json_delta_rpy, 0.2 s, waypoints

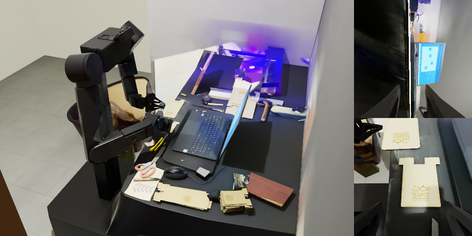R 227 78 47, -4 74 -67, 100 2 -3, 85. L 112 321 5, 100 5 1, -1 1 100, 34. Camera 803 -1221 1063, -29 77 -56, 93 35 0

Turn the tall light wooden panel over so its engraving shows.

{"right": {"position": {"x": 6.9, "y": -59.4, "z": 34.1}, "rotation": {"roll": 0.2, "pitch": -1.6, "yaw": -0.5}, "grip": 0.86}, "left": {"position": {"x": -16.3, "y": -0.6, "z": -1.9}, "rotation": {"roll": 0.7, "pitch": 0.7, "yaw": 0.0}, "grip": 0.35}}
